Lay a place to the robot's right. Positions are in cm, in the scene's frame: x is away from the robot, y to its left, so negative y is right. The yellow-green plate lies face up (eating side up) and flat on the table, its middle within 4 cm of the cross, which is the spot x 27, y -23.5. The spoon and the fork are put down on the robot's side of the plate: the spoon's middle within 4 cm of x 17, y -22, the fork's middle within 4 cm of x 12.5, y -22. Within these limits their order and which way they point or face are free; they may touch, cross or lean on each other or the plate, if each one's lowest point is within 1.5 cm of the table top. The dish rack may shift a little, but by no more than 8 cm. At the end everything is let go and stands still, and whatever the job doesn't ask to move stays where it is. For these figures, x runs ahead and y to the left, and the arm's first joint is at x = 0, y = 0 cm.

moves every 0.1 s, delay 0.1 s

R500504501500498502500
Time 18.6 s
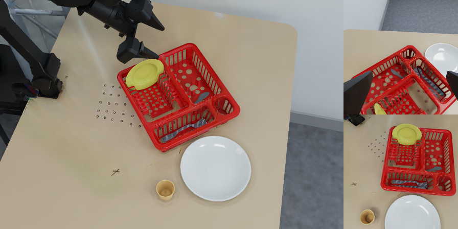C559 R491709427577564493489502401086

R500517504499494508500
R497533507497489516500
R494545510497483523500
R488551513499478527500
R482552516502475529500
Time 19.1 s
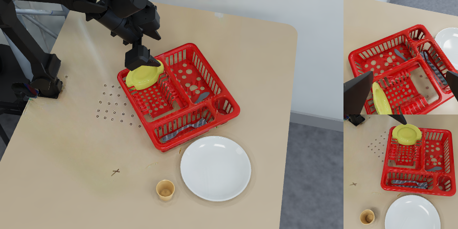C559 R489726431555583505512499401086

R478548518506474528500
R475541518509475526500
R475532518511477522500
R477522516511481518500
R483514513510486513500
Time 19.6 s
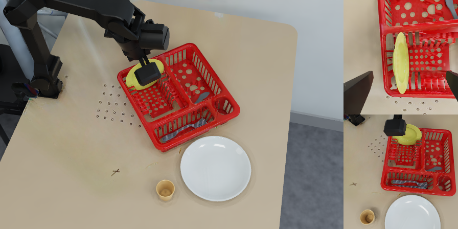C559 R476745439509594533546525415086

R490507508507492508500
R496502503503497503500
hold
hold
hold
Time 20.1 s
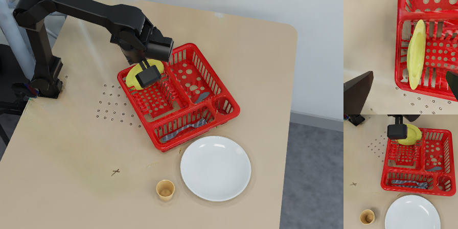C559 R473746441500592539550534420086

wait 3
R502506502501499503460
R504510504502499505460
R506513505503499507473
R504508503502499505494
R501509503502499503493
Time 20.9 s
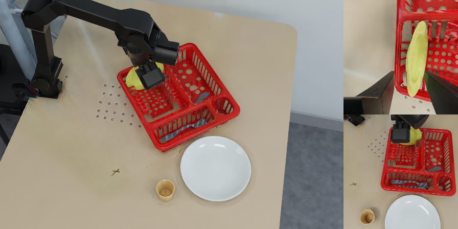C559 R476750442493591541548539422047

R499511505502499503481
R498514507502499505500
R498512506501499504500
R499509504
R500507503
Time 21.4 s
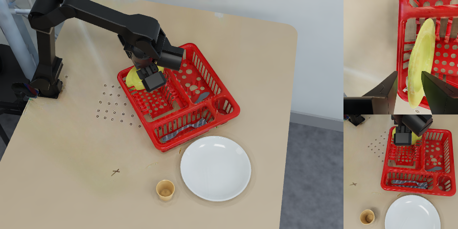C559 R475756445487589543547544424027

R500504502500500500473
R500502501500500500473
R499500500500500500487
hold
hold
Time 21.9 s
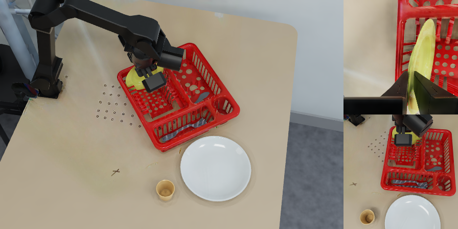C559 R475756445488589543547543423004

hold
R500483501
R500466500
R499463501499501496496
R498469501497502491496
R499472501496502488496
R498472501496501488496
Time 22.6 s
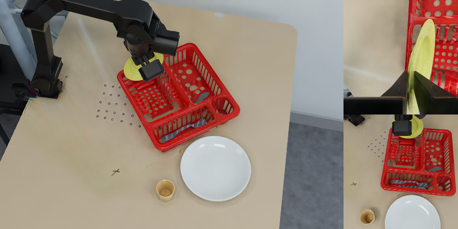C559 R474741445497591540550536421004

R496470489492501488496
R494469477488501487496
R493467472486501486496
R493468472485500487496
R494467473485500486496
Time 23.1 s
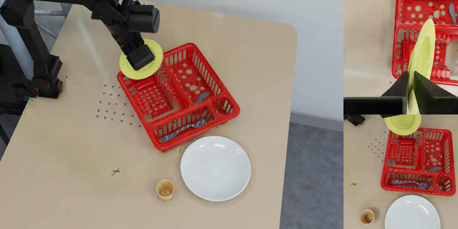C559 R471726436519595523554509416004

R493467472485500486496
R493467472486500486496
R493467473486500487496
R496480484491500492496
R498493495497500497496
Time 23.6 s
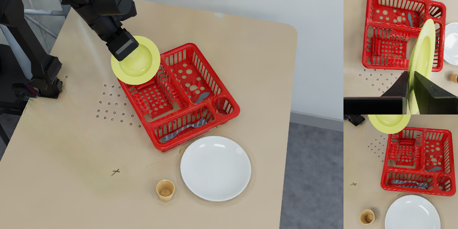C559 R468711423540592501553478418004

hold
hold
hold
hold
R501501498
R504505494498500500496
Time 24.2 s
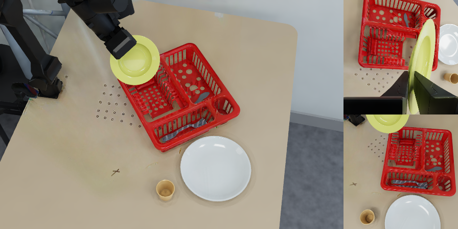C559 R468711423540592502553478418004

R508511489497500500496
R511517482496500499496
R512522476494500498496
R513527472493499498496
R512532468492500499496
